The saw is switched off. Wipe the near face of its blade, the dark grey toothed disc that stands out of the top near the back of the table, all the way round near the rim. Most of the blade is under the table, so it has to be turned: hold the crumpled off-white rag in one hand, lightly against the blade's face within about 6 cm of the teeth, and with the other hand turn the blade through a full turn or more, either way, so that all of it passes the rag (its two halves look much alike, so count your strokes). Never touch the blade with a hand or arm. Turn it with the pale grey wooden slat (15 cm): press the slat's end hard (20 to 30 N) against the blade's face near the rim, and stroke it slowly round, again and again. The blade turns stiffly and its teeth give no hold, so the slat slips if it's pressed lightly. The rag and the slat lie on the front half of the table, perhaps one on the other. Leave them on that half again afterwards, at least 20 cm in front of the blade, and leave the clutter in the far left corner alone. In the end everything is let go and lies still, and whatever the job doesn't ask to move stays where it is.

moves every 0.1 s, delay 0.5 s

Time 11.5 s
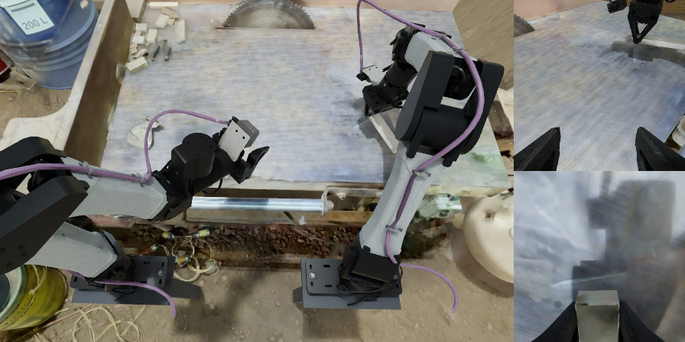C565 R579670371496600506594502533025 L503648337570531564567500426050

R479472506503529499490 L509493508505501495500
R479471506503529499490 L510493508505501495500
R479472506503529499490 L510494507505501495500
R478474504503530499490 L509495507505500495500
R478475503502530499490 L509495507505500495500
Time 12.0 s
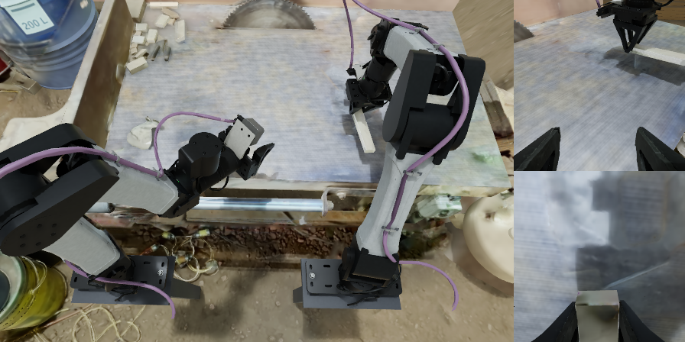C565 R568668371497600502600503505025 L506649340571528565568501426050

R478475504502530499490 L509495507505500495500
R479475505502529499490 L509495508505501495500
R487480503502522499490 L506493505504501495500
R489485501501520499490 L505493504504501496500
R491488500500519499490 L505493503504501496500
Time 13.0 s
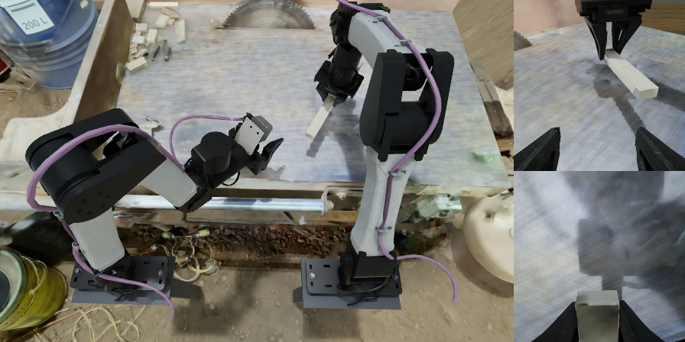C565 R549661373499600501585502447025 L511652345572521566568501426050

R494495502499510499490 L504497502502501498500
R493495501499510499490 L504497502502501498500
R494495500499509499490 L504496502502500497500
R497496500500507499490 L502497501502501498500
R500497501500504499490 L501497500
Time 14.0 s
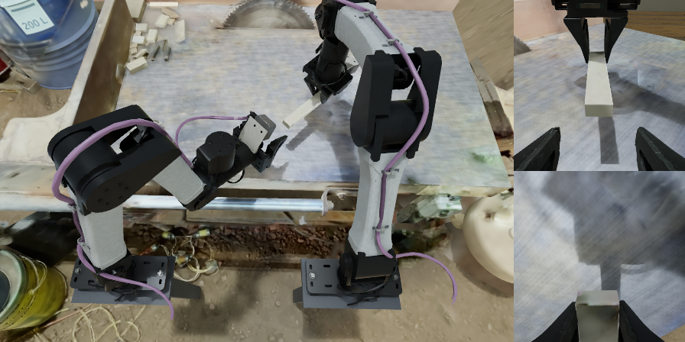C565 R542658373499600501569501427025 L513653347572518567568501426050

R502498501
R502500501
hold
hold
hold
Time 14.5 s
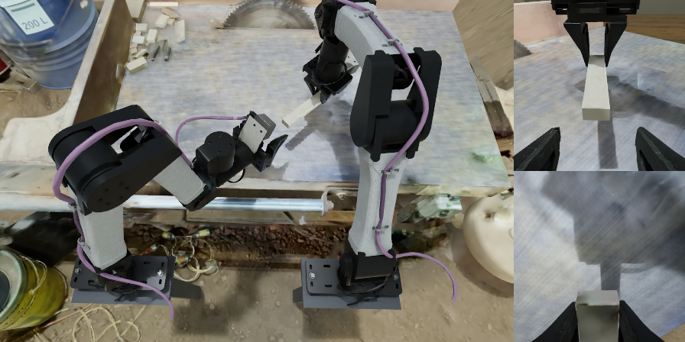C565 R542657373499600501568501427025 L513652347573516567568501426050

hold
hold
L507503507501499499500
L513505515503499497500
L512503515503499497500
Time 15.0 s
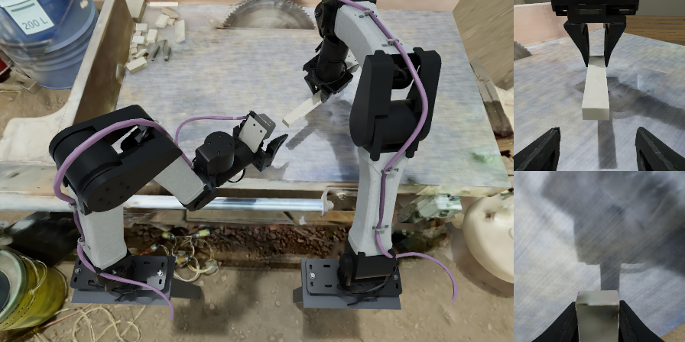C565 R542657374500600501568500427025 L513651347573515567567501426050

L511500515503499497495
L511494513503499497495
L513494515503499497500
L509497511
L507500508
L506501508
L506502509
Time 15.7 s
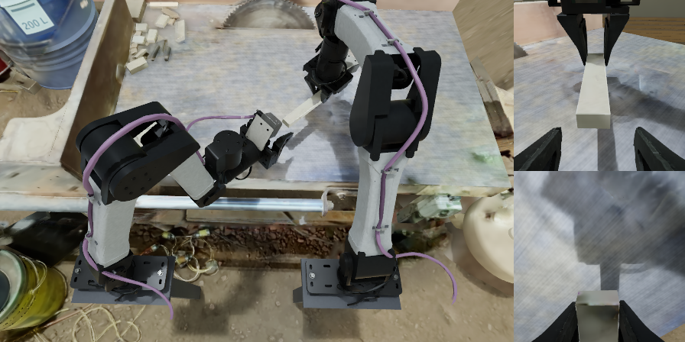C565 R542657374500600500568500427024 L518654351573514567567501426047

L506503509
L505506508
L505507508498499502500
L504508506498499502500
L502507505498499502500
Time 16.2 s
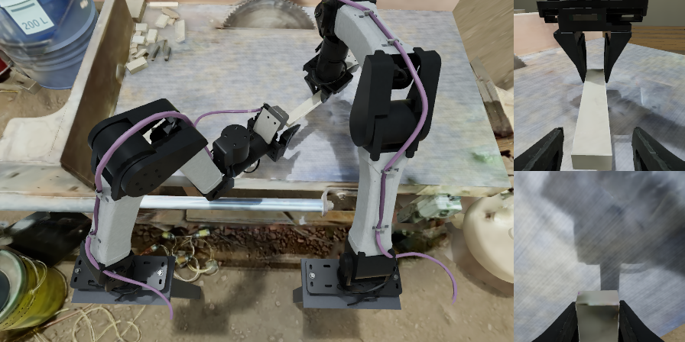C565 R542657374500600501568500427024 L522652355574509567567501426046

L500507503498499502500
L500506502498499502500
L500506502498499502500
L500505502
L499505502
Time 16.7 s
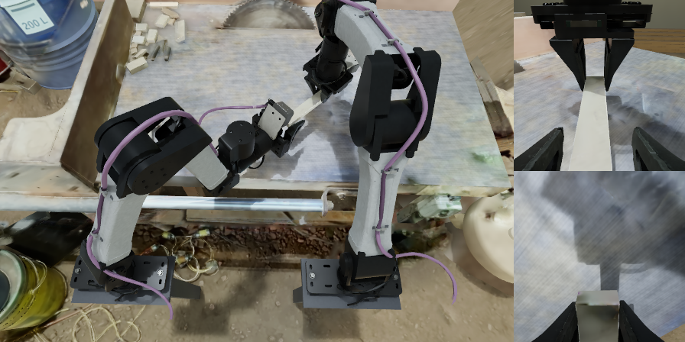C565 R542657374500600501568500427024 L525652357574508567567501426046

L499504502
L499502501
hold
hold
hold
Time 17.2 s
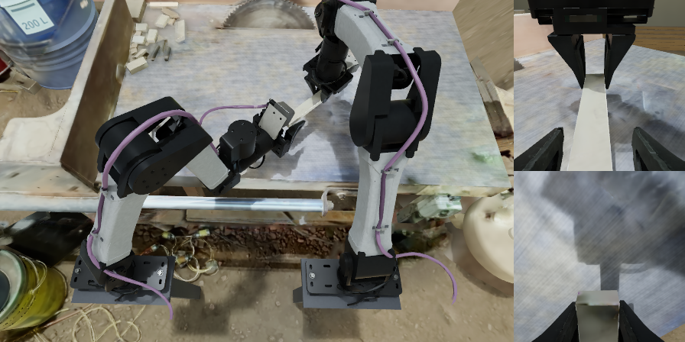C565 R542657374500600501568500427024 L525653357574510567567501426046

L500498501500500500460
L500499500500500500460
L500499500500500500475
L501498499500500499478
L501499499500500500478
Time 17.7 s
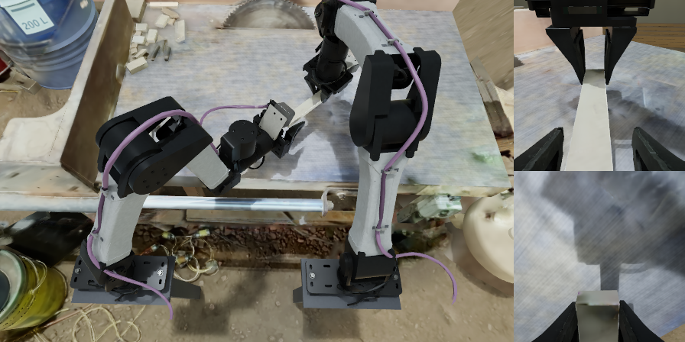C565 R542657374500600501568500427024 L525654357573511567567501426046

L500499499500500500478
L500499500
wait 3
R499499501500501500521
R500499501500501500521
R500499501500501500519
R500501498 L500496500
R500502497 L500495500
R501502497 L500495500
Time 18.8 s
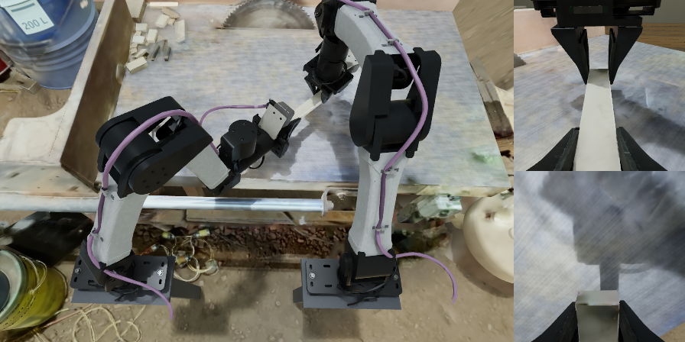C565 R542657373500600500568500427026 L524654358573511568568501427023

R501502497 L500495500
R501494497499499500505 L489491491
R500487497499499500505 L478486482
R500480497 L468482474
R500483497 L478479482503500497490
R500490495 L479471494504498496490
R499497493 L476467503503495497490
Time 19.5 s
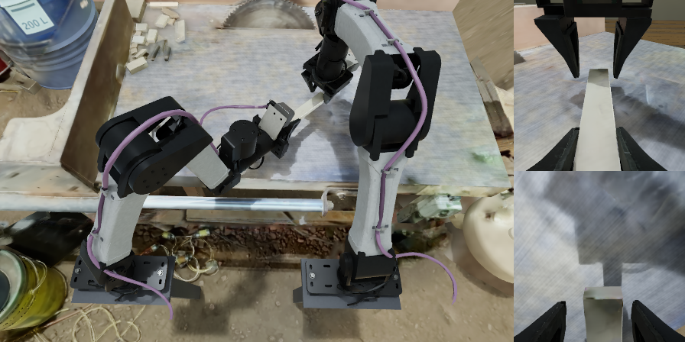C565 R542657374500600501567501426045 L524655358572513568568501427023

R498499494498499499500 L467465505502492498490
R497499495500498499500 L466463508501491499490
R494499496 L467468510499491501490
R492499495501497499500 L467476511497490503490
R493498496502497499500 L474490508495492504490
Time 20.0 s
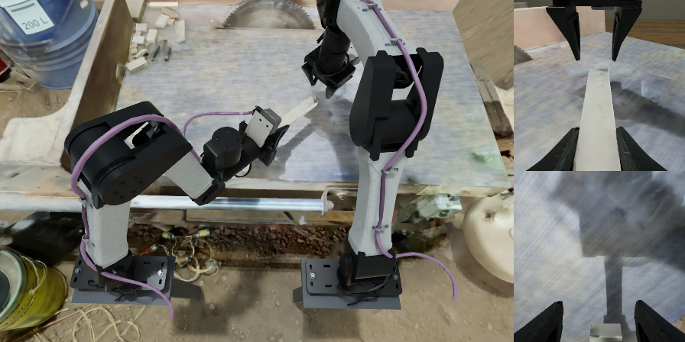C565 R542652375500600502567502426049 L515649351572512569569501428023

R490497496503497499500 L474493508494492504490
R487494496505496498500 L473494510494492505490
R483492496507495498500 L468485513495490504490
R486488498508496498500 L474485511497492502490
R483485499511496498506 L476482513497492502490
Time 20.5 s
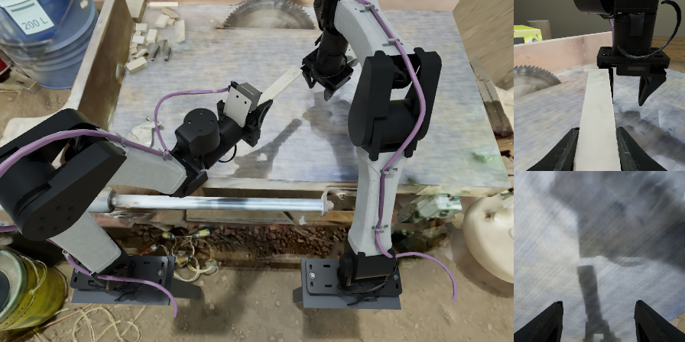C565 R541653374500600501568500427049 L505631355565505576576501435023

R480484499512495497506 L475481516497492502490
R475486497513494497500 L470476519497491502490
R479486500512495498500 L475479515498493501490
R477487500513495498500 L476480515498494501490
R474488500514494497500 L475483516497495501490
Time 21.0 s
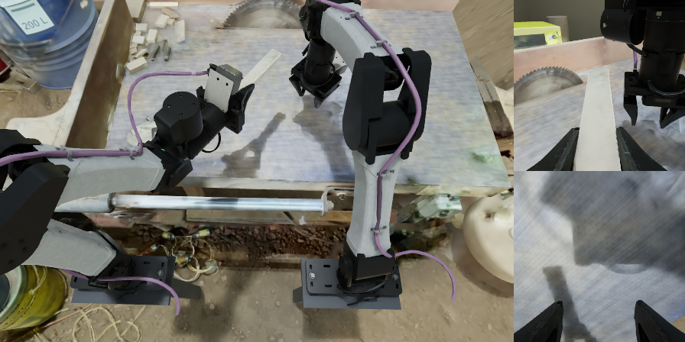C565 R534657371501600501572500431051 L494623358557508581582501442023

R469489497515493496500 L470479519497494501490
R473487499514494497500 L478480514498496500490
R471486500515494498508 L480478513499497500490
R470487501517494498508 L480480514499497500490
R465488499518492497500 L473479519498496501490
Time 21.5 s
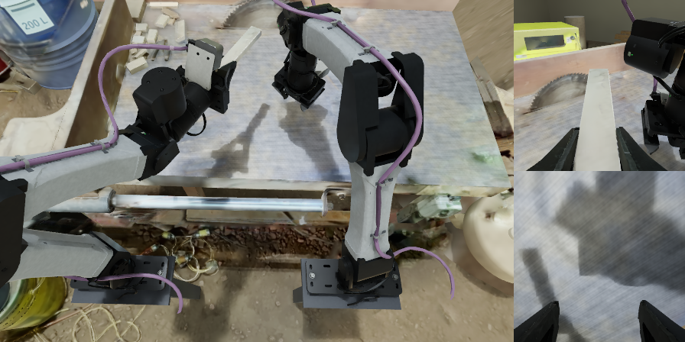C565 R524657368503600509578504437054 L484614365548510587588501452023

R470487500516493498500 L478481515499497500490
R467486501516493498500 L480480515499498500490
R468485502517494498500 L480481515499498500490
R464486500518493498500 L475477519499497500490
R469486499516494499500 L479482516
